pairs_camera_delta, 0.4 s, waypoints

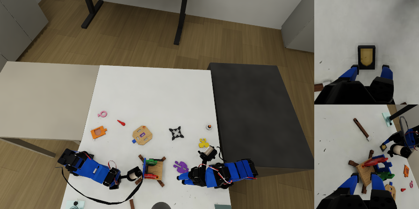R 95 281 618, -76 41 51, -62 -70 -36, 24. L -174 325 723, -3 47 88, -13 -88 46, 42. Camera 824, 2 -47 -88

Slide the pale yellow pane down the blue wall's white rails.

R: position x=+0 y=+0 z=+0 rotation rx=+0.0 ry=+0.1 rz=-0.1 grip=+1 | L: position x=+3 y=+8 z=+10 rotation rx=-0.2 ry=+0.3 rz=-0.5 grip=+1
